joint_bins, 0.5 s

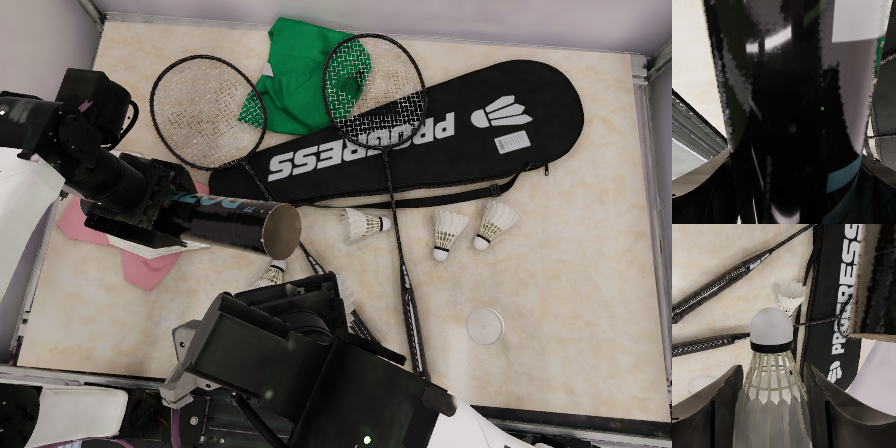R joints 71 104 115 -77 15 -40, 188 36 273, 34 30 -89, 87 25 42, 43. L joints -1 96 88 -82 8 -80, 291 244 178, -3 -13 -99, 98 -18 0, 62. Camera 149 3 776, 25 3 -97, 10 -99 -1

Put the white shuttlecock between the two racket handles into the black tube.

127 145 175 106 156 113 114 128 128 128 128 128 128 60
